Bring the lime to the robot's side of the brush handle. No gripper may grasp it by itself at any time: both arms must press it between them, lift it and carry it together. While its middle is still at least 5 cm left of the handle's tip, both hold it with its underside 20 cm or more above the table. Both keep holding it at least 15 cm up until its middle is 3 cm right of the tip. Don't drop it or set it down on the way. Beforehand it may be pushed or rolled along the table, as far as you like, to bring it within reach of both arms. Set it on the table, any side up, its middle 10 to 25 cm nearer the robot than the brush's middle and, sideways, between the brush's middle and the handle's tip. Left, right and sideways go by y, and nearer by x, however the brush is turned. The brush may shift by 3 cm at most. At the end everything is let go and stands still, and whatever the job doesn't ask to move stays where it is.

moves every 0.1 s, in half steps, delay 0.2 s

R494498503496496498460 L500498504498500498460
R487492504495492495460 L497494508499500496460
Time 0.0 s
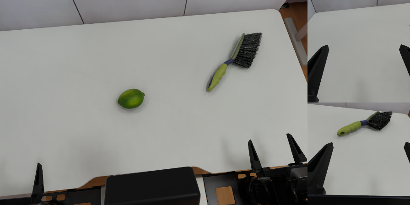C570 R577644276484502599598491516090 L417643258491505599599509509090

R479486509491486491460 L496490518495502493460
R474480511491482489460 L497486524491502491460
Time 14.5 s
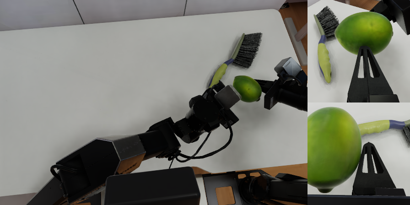C570 R571653318436551558569505572000 L559647306579521558559500419000

R490568485 L508602485497506506500
R490560487496498503500 L508588485498506504500
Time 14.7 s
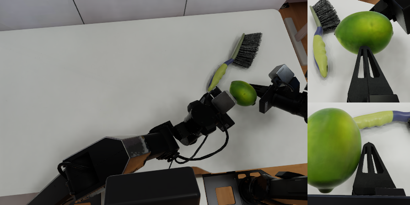C570 R571660318436550559569504572000 L559654305579523557559500419000

R490552487496498503500 L506576487498504504500
R490542487496496503500 L505556491
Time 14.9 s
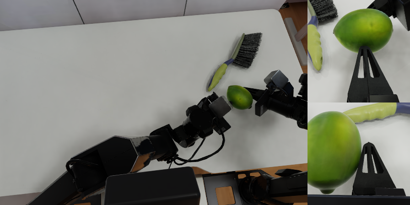C570 R571665318437550559570504572000 L560662304579524556558500419000

R489536489495498505500 L505540493
R491522491495498505500 L505524493
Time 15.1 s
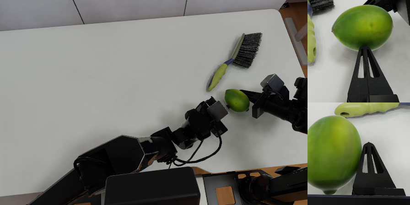C570 R571668317437550559570504572000 L560666304579525556558501418000

R491510491496496503500 L503510492
R499504496496496503500 L497500490
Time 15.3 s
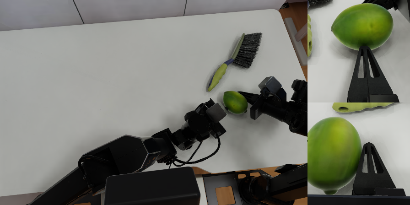C570 R571670317436550559570505571000 L560668304579525556558501418000

R504502500 L492500485
R513500508 L488496480
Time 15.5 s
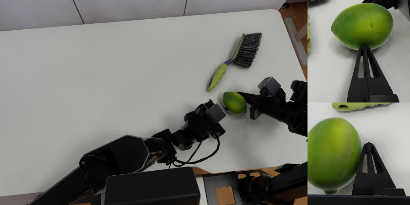C570 R571670317435550558569505572000 L559669304579525556558500418000

R521498513 L487494478
R524494519 L491490479
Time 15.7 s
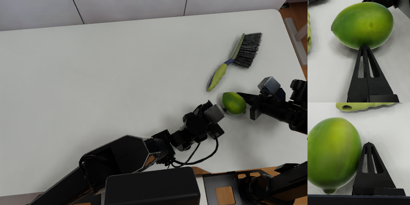C570 R571670316433550555567509574000 L558669303579525556558500418000

R526486519 L489480478
R528478522 L487472478
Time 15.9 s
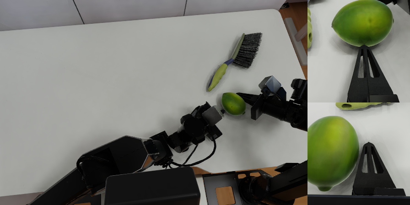C570 R572670318433550555567509574000 L556668301579525556557500418000

R522482517 L492474483
R515490512504504497500 L499482488
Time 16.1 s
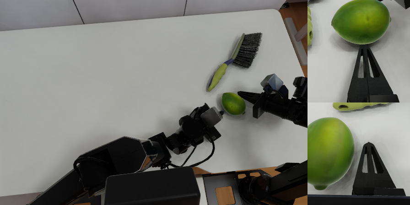C570 R573669318433550554567510574000 L555667300579525555557501418000

R511496505 L503492490
R509498505 L503500490
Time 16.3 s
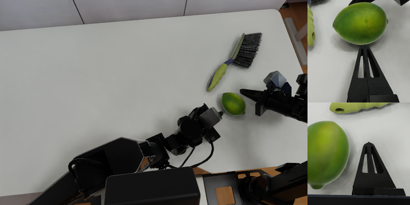C570 R574668319433550555567509573000 L555665300580524555557500418000

R511498505 L503500490
R511498505 L501500490
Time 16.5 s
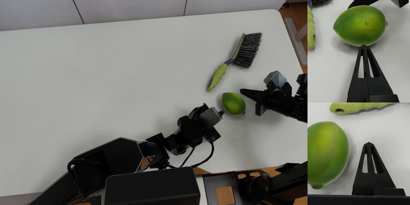C570 R574667319433550555567509573000 L555665300580524555557500418000

R507500505 L501500492
R503500504
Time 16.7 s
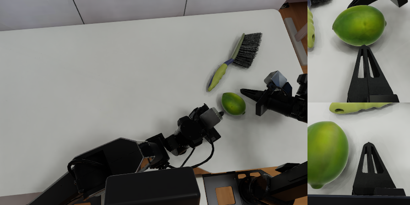C570 R574667319434550556568509573000 L555665299580524555556500417000

hold
hold
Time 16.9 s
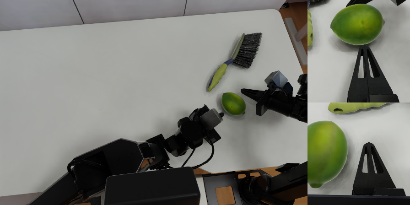C570 R574667320434550556568509573000 L555665299580525555556500417000

hold
R509488507500500500540 L495488495500500500540
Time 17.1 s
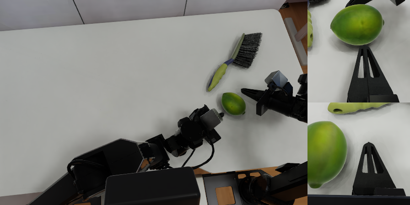C570 R575667320434550556568508573005 L555665299580525555556500417005

R518478514500500500540 L487478490500500500540
R533456526500500500540 L478448481500500500540
R540436533500500500540 L472426478500500498540
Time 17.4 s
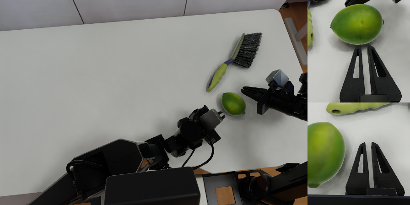C570 R577665321434551556568508573036 L554664297580526555557501418037

R542424535502502500540 L476406479500500496540
R536422533502502500539 L480400483501500494537
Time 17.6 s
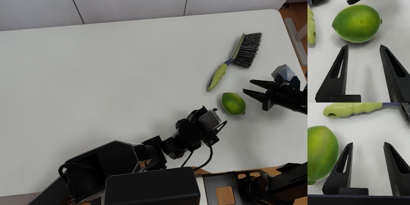C570 R580660324434551555568509573057 L552661296579527555556501417059

R526440521502500500523 L485418488503500494521
R516456514502500500509 L491436493502500496508
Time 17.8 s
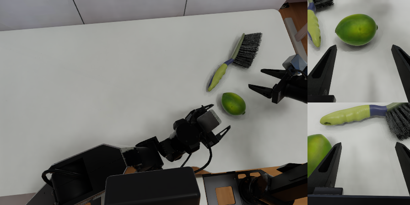C570 R584651327434550556568508573091 L550651294580526555556501417092

R507478507 L494464497
R504492502 L498484500
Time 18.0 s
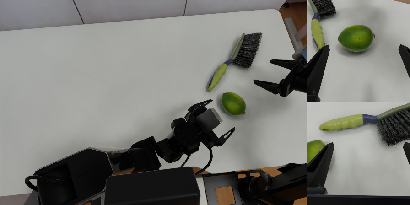C570 R585648329434550556568508573096 L549646293580525555556501417096

L500494500
hold
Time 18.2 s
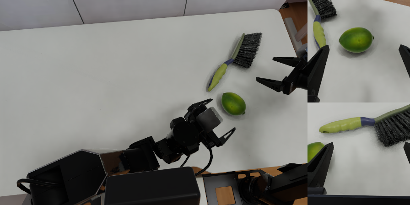C570 R586647329435550557568507573096 L548645293580525555556501417096

hold
hold
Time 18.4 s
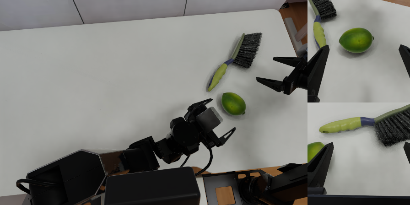C570 R586647329434550556568507573096 L548645293580525555556501417096

hold
hold
hold
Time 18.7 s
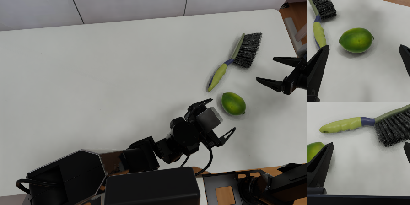C570 R586647329434550556568508573096 L548645293580525555556501417096

hold
hold
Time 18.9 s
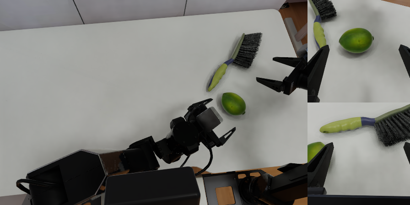C570 R586647329434550556568508573096 L548645293580525555556501417096

hold
hold
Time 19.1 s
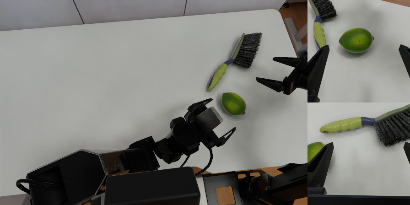C570 R586647329434550556568508573096 L548645293580525555556501417096

hold
hold
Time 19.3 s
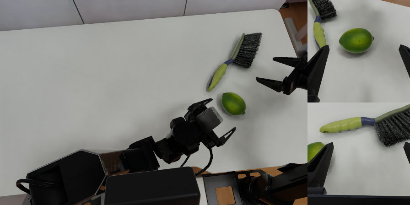C570 R586647329434550556568508573096 L548645293580525555556501417096

hold
hold
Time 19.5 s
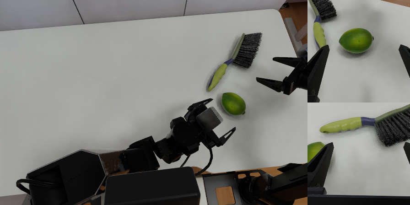C570 R586647329434550556568508573096 L548645293580525555556501417096

done
